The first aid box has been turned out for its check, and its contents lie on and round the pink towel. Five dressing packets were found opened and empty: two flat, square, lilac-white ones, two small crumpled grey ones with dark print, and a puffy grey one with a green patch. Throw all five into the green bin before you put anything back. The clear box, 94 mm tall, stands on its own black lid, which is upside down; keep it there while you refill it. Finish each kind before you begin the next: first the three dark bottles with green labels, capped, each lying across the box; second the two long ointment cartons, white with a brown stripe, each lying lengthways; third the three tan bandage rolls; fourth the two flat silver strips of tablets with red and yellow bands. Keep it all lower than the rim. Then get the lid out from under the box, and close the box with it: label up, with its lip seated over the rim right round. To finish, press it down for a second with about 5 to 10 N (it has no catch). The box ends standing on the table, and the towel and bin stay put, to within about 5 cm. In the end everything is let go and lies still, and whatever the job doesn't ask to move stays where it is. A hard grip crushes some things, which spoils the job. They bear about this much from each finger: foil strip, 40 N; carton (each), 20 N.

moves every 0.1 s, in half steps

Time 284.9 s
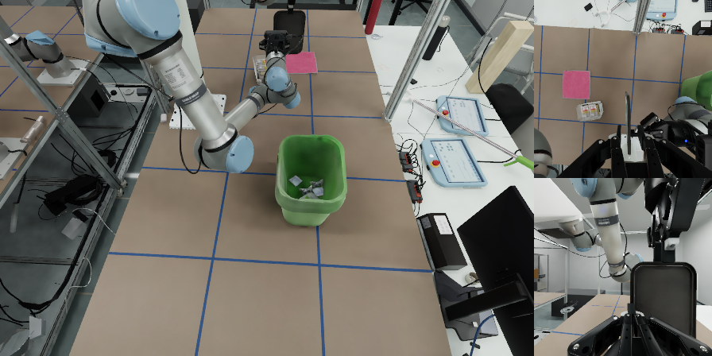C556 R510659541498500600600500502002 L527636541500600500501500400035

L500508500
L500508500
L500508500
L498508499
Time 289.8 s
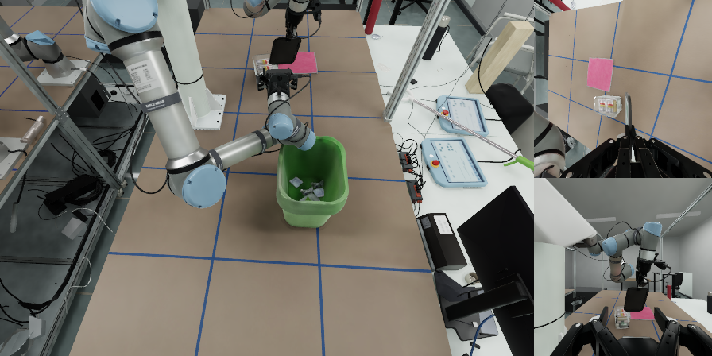C556 R511659481498500600600500502088 L527673552486591538514540410006

L458674591572488513494
L433708627595492516494
L409722657614500517494
L422678633595504513494
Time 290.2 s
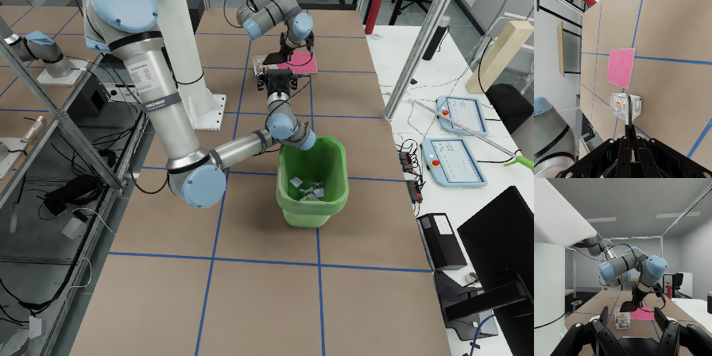C556 R511659481498500600600500502088 L520698566479570569514572432006

L407674650604512514494
L405652649604518514494
L408630641598522512494
L425600616582522511494
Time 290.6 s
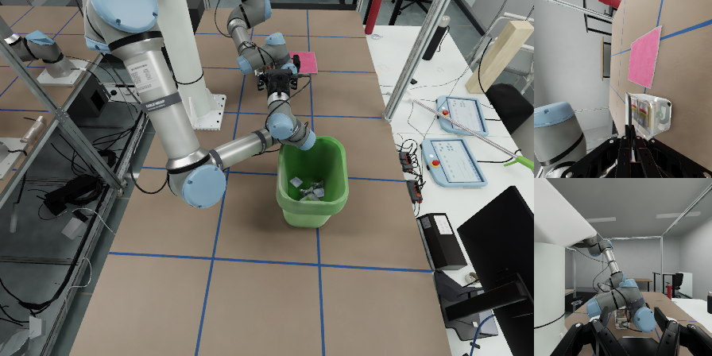C556 R511659481498500600600500502088 L509717583480534592506594466006

L448564581557516507494
L467538548534512505494
L484520525518506503494
L491510513509504502494
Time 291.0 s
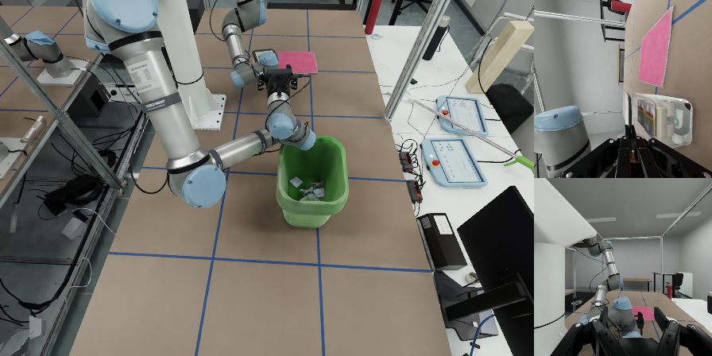C556 R511659481498499600600500502088 L504723591485516598502599484006

L495506506
L498504503
hold
hold
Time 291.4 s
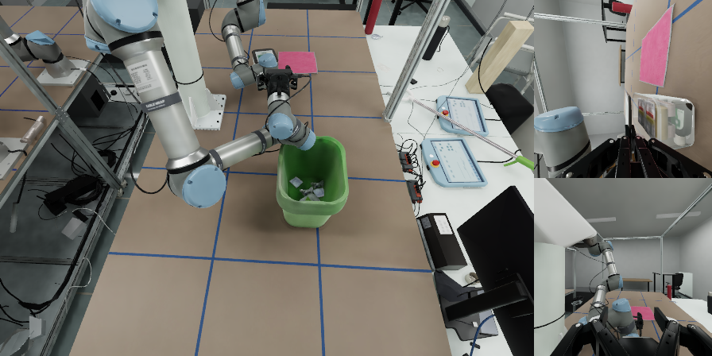C556 R511659481498499600600500502088 L504723591486515598502599485006

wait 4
L500510500
L500522500
L500534500
L498532499
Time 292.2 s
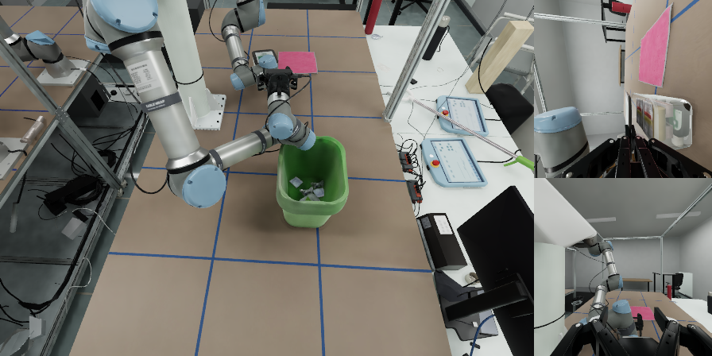C556 R511659481498499600600500502088 L504725592486515598502599485006

L500532497
L500528497
L499524494
L499520494
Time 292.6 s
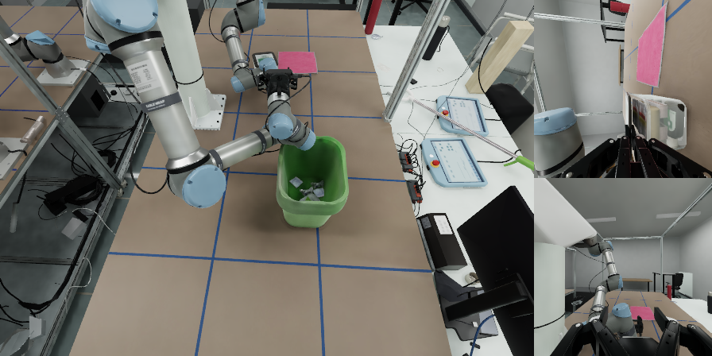C556 R511659481498499600600500502088 L504729592486515598502599486006

L499518494
L498514496
L500510497
L500508497
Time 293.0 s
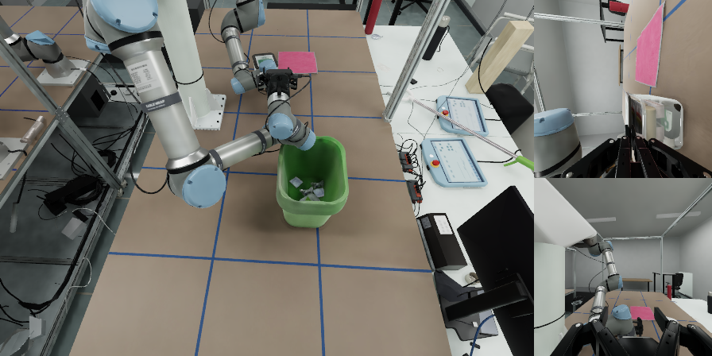C556 R511659481498499600600500502088 L504731592486515598502599486006

L500504493
L501502488
L502500484
L501500481
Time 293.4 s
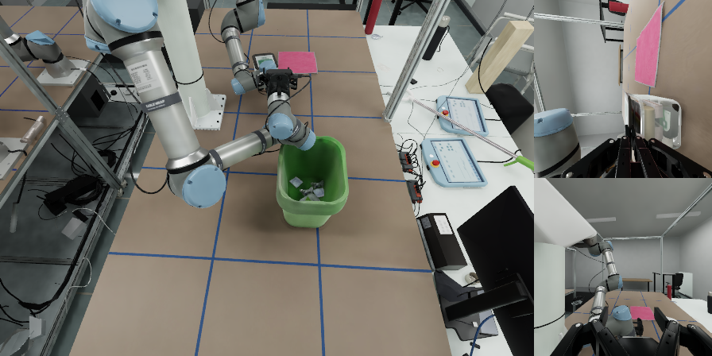C556 R511659481498499600600500502088 L504732591486515598502599486006

L500500483500502500514
L501500486500502500506
L498500489500502500506
L500498490500500500506
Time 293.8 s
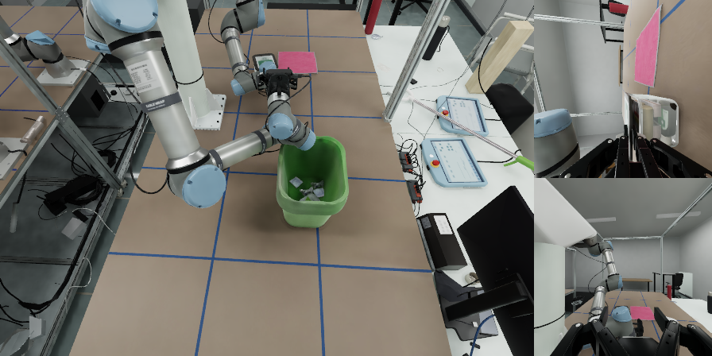C556 R511659481498499600600500502088 L504732590486514598502599486013

L501498488
L501500488
L502500484
L503500480
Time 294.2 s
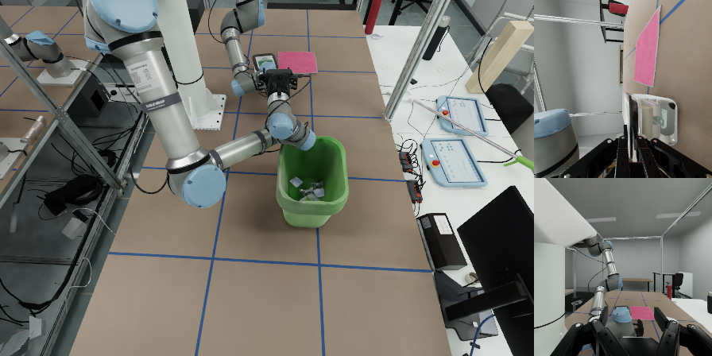C556 R511659481498499600600500502088 L504732589486514598502599486012

L503502480
L504502478
L503502480
L503502480
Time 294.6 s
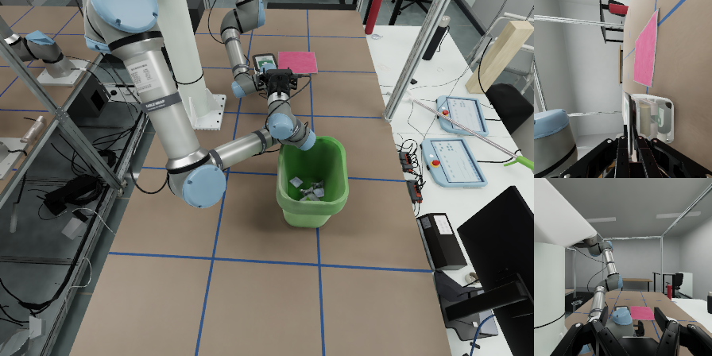C556 R511659481498499600600500502088 L504732587486514598502599486012

L501500478
L501500478
L502496477
L502492477
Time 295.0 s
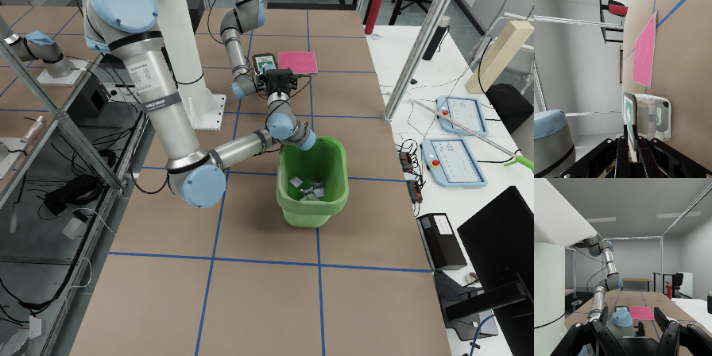C556 R511659481498499600600500502088 L505732585486514598502599486012

L503480480498500499488
L500470483498500499488
L501460486498500499488
L501456488
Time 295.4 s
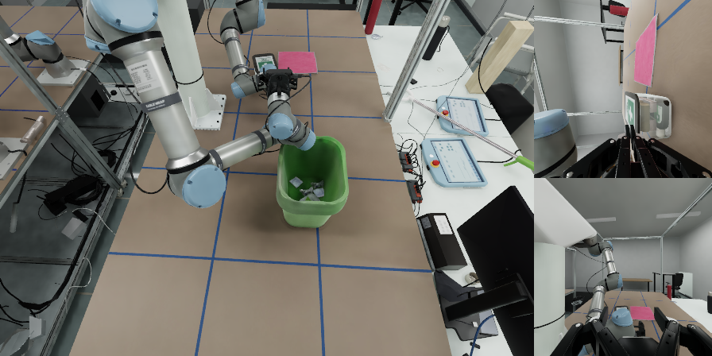C556 R511659481498499600600500502088 L504730583486514598502599486003

L503464490500500500495
L502474494
L502484497
L502490497
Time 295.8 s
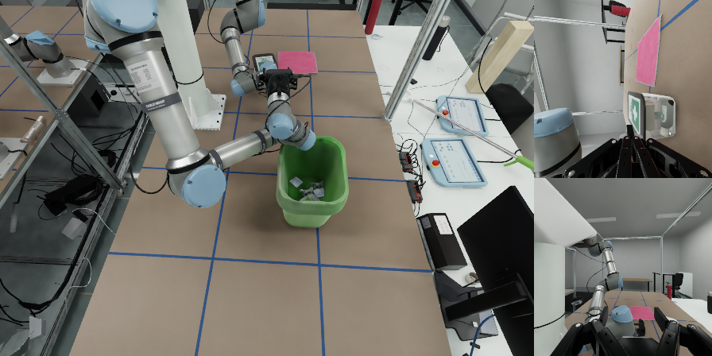C556 R511659481498499600600500502088 L504727582486514598502599486000

L504494495
L504494495
L502496497
L502496497
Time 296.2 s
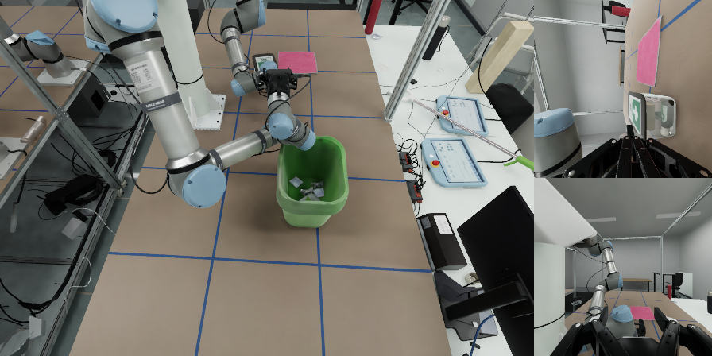C556 R511659481498499600600500502088 L505726582486514598502599486000

hold
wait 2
L499504504497500500500
L501510513493500500500
L501518526487500498500
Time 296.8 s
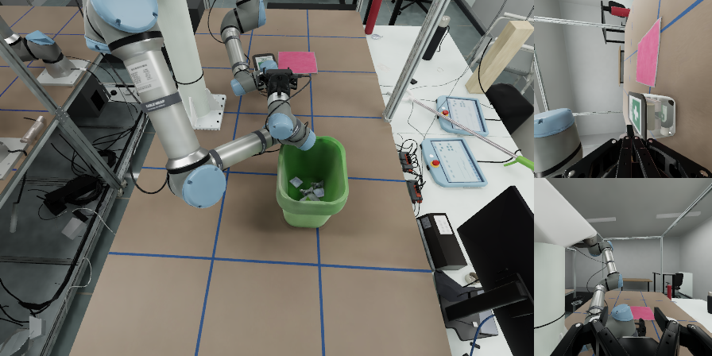C556 R511659481498499600600500502088 L505726582486516598502599485000

L502528541478500496500
L501534556472498494500
L499536569463498493500
L498532580458498494500
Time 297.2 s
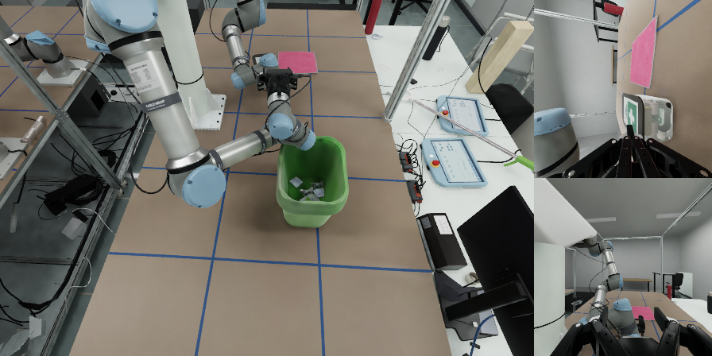C556 R511659481498499600600500502088 L505729587486527595504596474000

L494524590453498493500
L488514593450498493500
L484502595450500493500
L480490592452500494500
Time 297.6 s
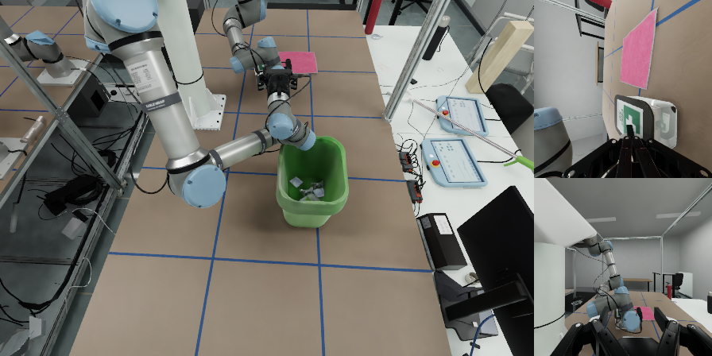C556 R511659481498499600600500502088 L505731598487545588507589455000

L478480588455500494500
L476474577461502496500
L477474565466502495500
L482478549475502497500
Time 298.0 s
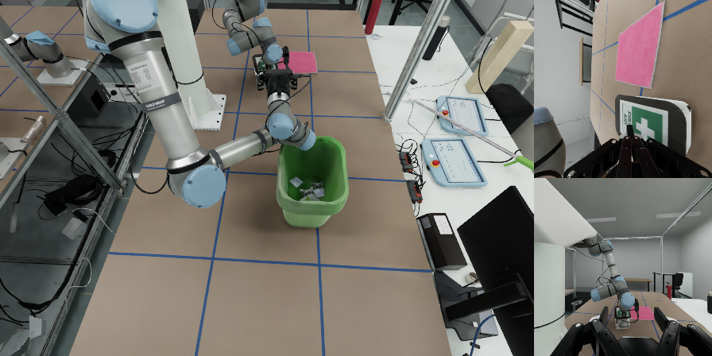C556 R511659481498499600600500502088 L502729607488560579509580441000

L486486532484500498500
L493492520491500498500
L494496511
L497500508
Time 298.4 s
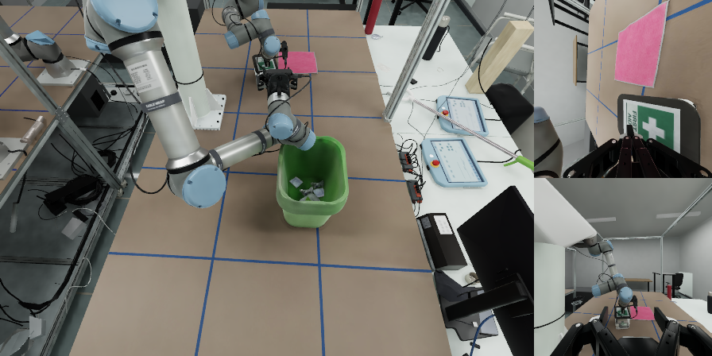C556 R511659481498499600600500502088 L501727610489564576509577437000

L498500506
L498502503
hold
hold
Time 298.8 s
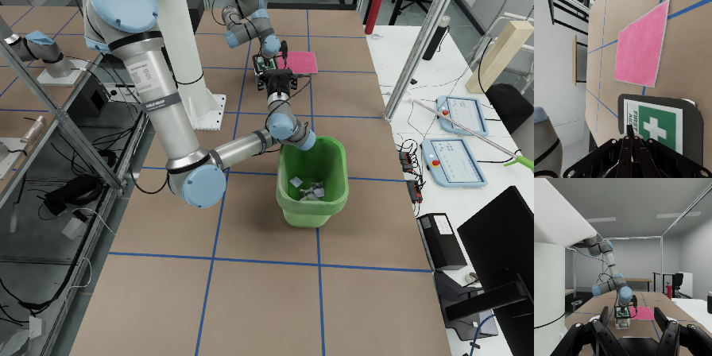C556 R511659481498499600600500502088 L501727610489564576509576436000

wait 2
L501506498
L501512498
L501516498
L500518500
L498518499
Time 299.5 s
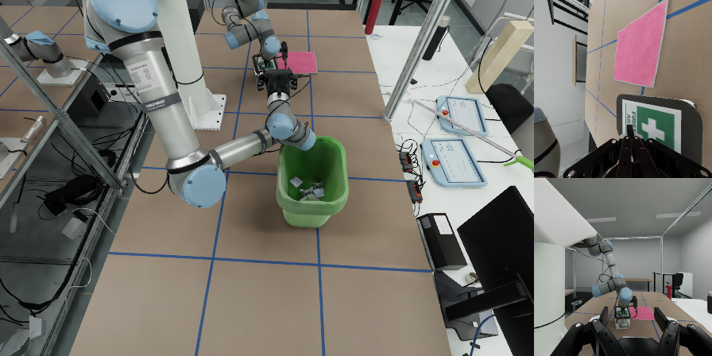C556 R511659481498499600600500502088 L501729610489564576510576436000

L500518500
L500516500
L500516500
L499514502
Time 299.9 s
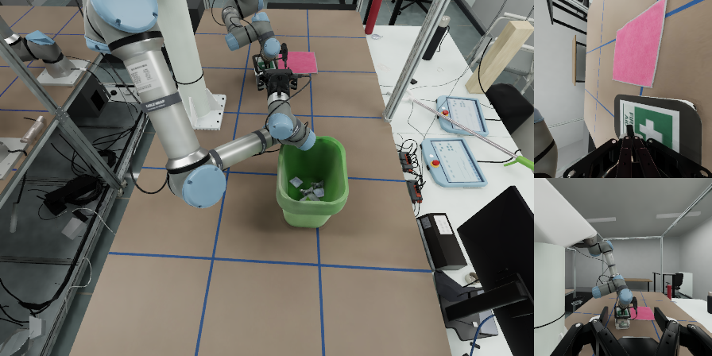C556 R511659481498499600600500502088 L501731610489564576510576436000

L499514502
L499512502
L498510499
L498510499
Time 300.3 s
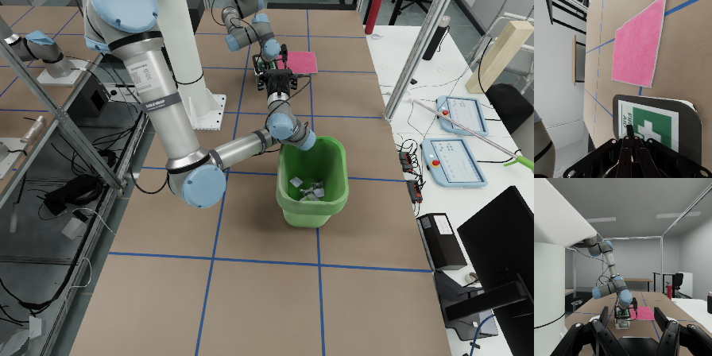C556 R511659481498499600600500502088 L501732610489564576510576436000

L498510499
L500510500
L500508500
L499508502
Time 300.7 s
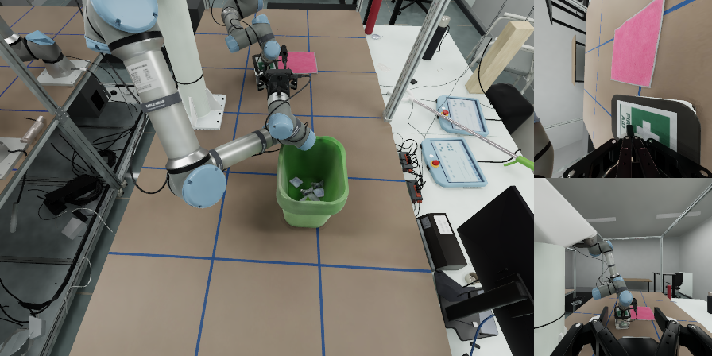C556 R511659481498499600600500502088 L501733610489564576510576436000

L499506502
L499508502
L500508500
L500508500
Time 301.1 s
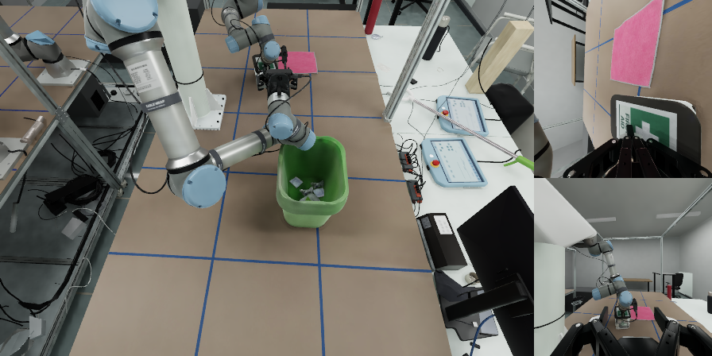C556 R511659481498499600600500502088 L501734610489564576510576436000

L500506500
L500506500
L498504499
hold
L497502500500498500500
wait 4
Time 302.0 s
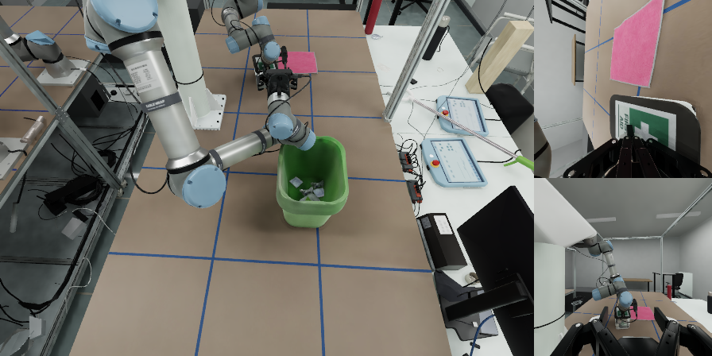C556 R511659481498499600600500502088 L501734610489564576510576436000

hold
L500500500499502502500
hold
hold
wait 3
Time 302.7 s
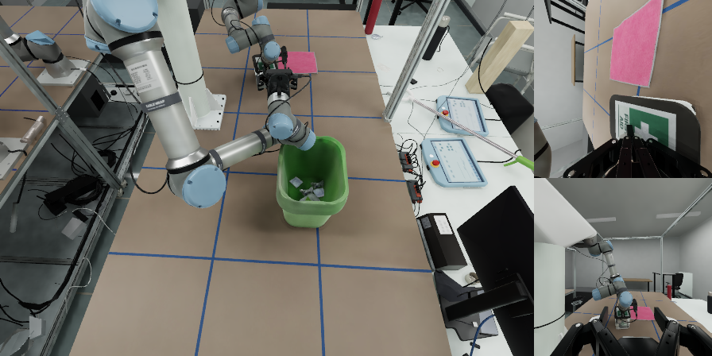C556 R511659481498499600600500502088 L501734610489565576509576436000

hold
hold
hold
hold
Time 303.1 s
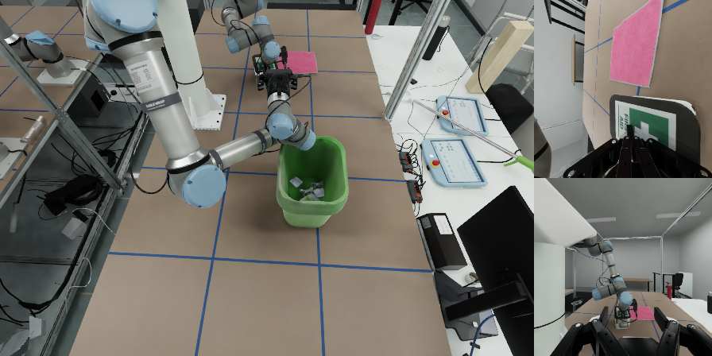C556 R511659481498499600600500502088 L501734610489565576509576436000

hold
hold
hold
hold
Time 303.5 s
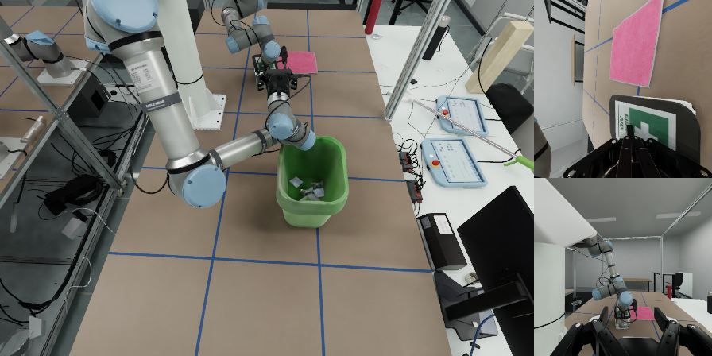C556 R511659481498499600600500502088 L501734610489565576509576436000

hold
L500488500
L500476500
L500464500
L500456500
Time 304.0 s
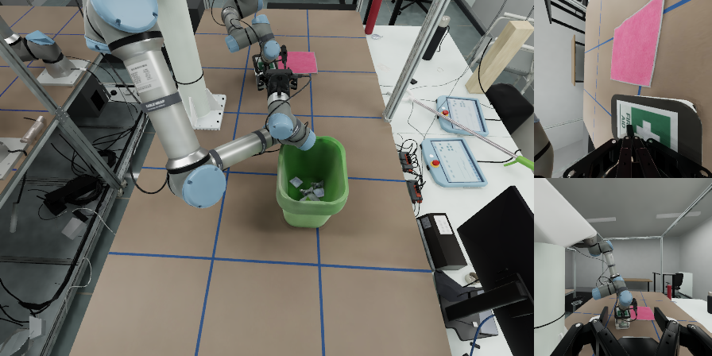C556 R511659481498499600600500502088 L501733610489565576509576436000

L501458498
L501456498500500500540
L501454498500500500540
L501452498500500500540
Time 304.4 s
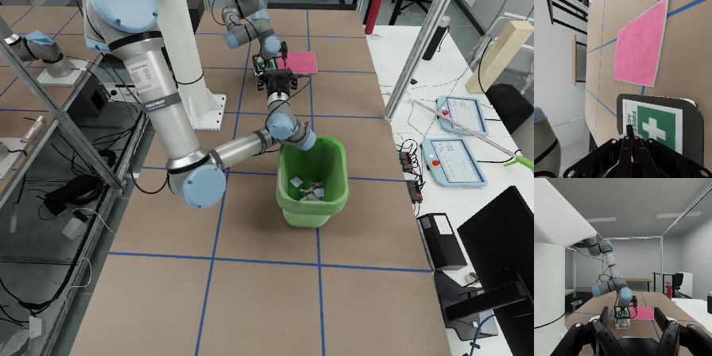C556 R511659481498499600600500502088 L500728610489564576509577436005

L501450498500500500540
L502448497500500500540
L502448497500500500540
L504448498500500500540
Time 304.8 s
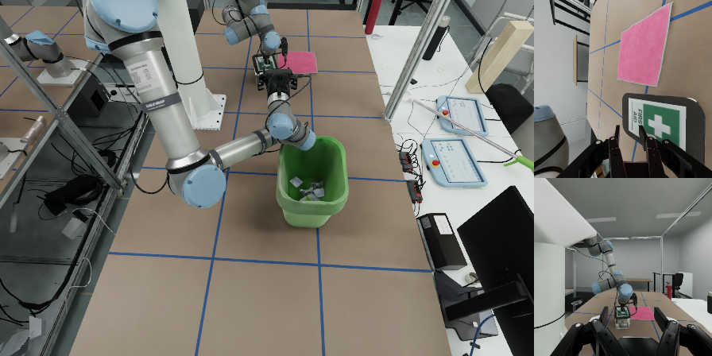C556 R511659481498499600600500502088 L500722610489564576509577436043

L503446500500500500540
L503446500500500500540
L501448498498500499530
L501460498498500499516
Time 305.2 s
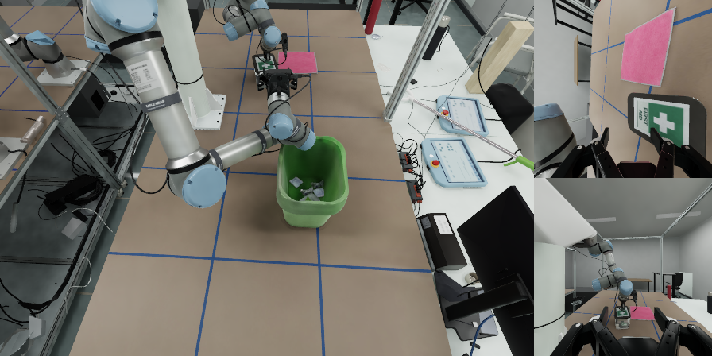C556 R511659481498499600600500502088 L501716610488564576509577436081

L501472498498500499508
L501482498
L503488500
L503494500
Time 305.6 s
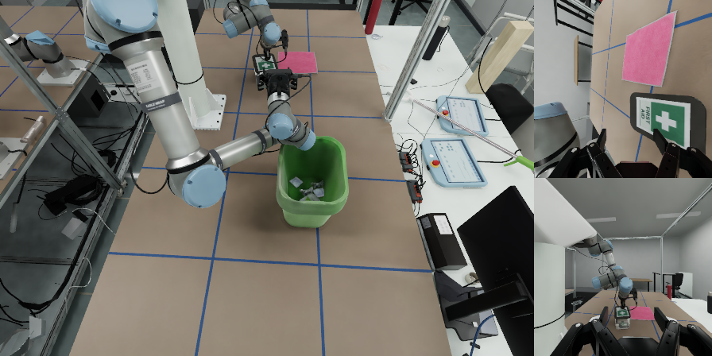C556 R511659481498499600600500502088 L501713610489565575509576436088

L503496500
hold
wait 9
R493482512
R470440540
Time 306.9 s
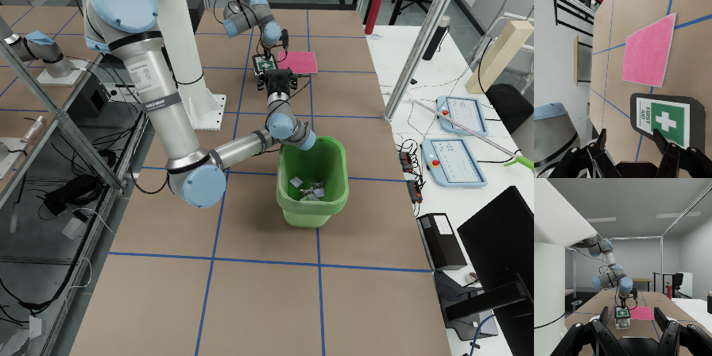C556 R511658482498500600600500502088 L501713610489565575509576436088

R448400564
R439390569
R448410554
R464440536
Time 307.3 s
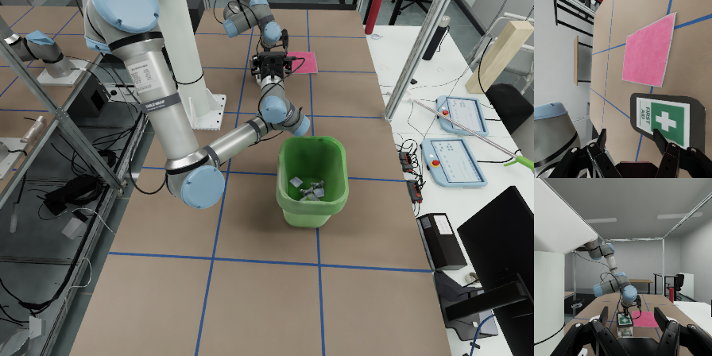C556 R505647489498500600600500502088 L501713610489565575509576436088

R479466519
R488484509
R494492505
R496496502
